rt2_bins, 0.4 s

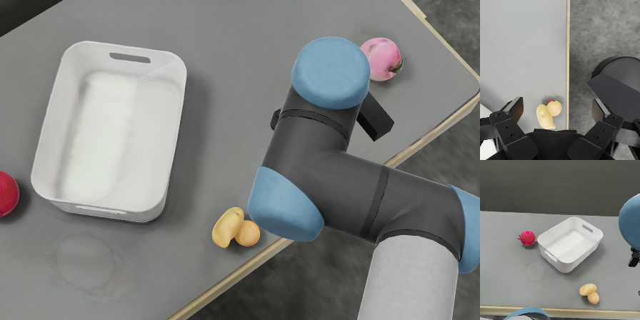R 136 -320 189, -1 -1 -100, -81 58 0, 85. Camera 110 10 1038, 13 -35 -93, -94 -35 0

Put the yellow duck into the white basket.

0 155 155 103 129 127 135 0
